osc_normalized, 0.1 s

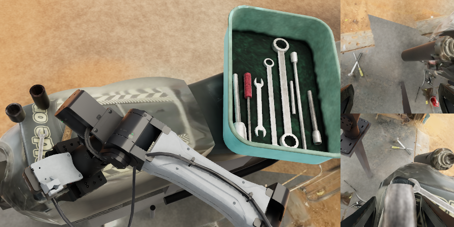R 247 87 132, -12 70 -70, 92 35 19, 53. L 280 358 168, 46 1 -89, -1 -100 -2, 98. Camera 60 -7 752, 42 -24 -88, -26 -96 13

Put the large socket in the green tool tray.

[-0.006, -0.001, -0.001, 0.005, 0.005, -0.002, 0.75, 0.000, 0.000, 0.000, 0.000, 0.000, 0.000, -1.00]
